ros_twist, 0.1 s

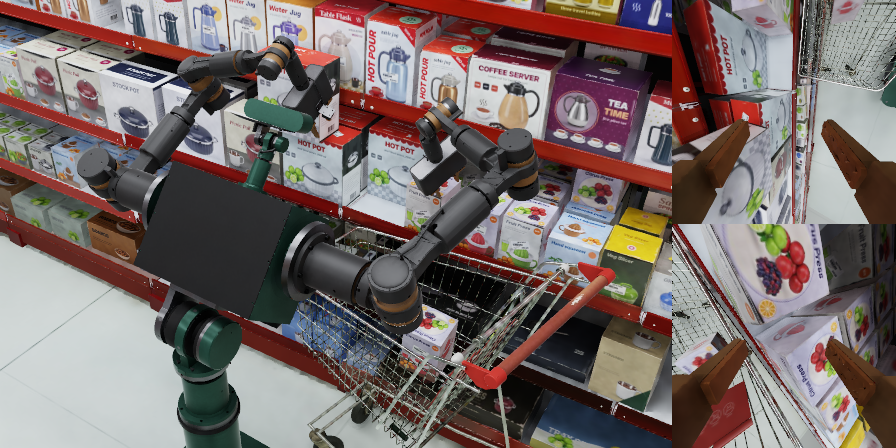R 726 -219 215, 55 0 -83, 76 -41 50, 55. L 602 92 356, 44 -7 -89, -90 -1 -44, 51. Base. Head 0 30. Camera -825 -908 1237, 69 46 -56, 56 -83 0

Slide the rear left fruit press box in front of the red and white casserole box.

right_twist: {linear: {x: 0.017, y: 0.002, z: 0.003}, angular: {x: -0.18, y: 0.14, z: 0.53}}
right_gripper: {position: 0.054}
left_twist: {linear: {x: 0.000, y: 0.000, z: 0.000}, angular: {x: 0.00, y: 0.00, z: 0.00}}
left_gripper: {position: 0.050}
cmd_vel: {linear: {x: 0.000, y: 0.000}, angular: {z: 0.00}}
head: {pan: 0.00, tilt: 0.00}
